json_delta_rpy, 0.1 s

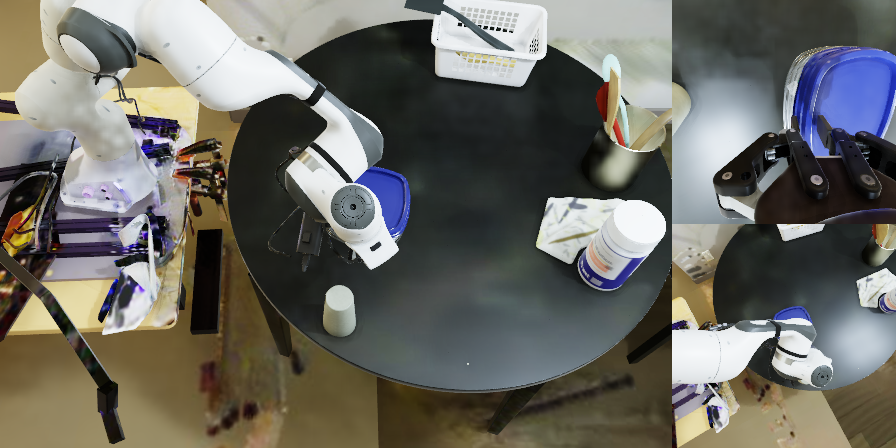R 539 -231 113, 9 41 -91, 20 88 42, 28. Camera 464 -888 1241, 2 51 -86, 100 -4 -1

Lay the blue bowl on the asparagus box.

{"arm": {"position": {"x": -0.9, "y": -4.1, "z": 9.9}}}
